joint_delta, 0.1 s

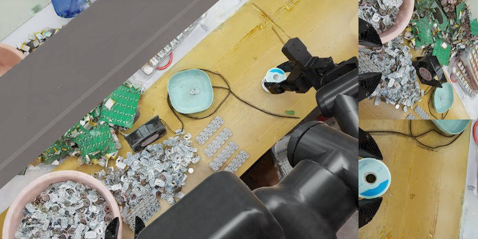R joints 37 -19 -35 -110 1 41 44, 217 -506 58, 49 7 -87, 14 -99 -1, 63. L joints 21 78 -47 -149 43 19 36, 190 113 187, 54 -45 -71, -64 -77 0, 42. Camera 119 -2 1168, 18 -17 -97, -68 -73 0

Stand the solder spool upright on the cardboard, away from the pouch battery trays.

R506488509511479491480488 L500500500500500500500501
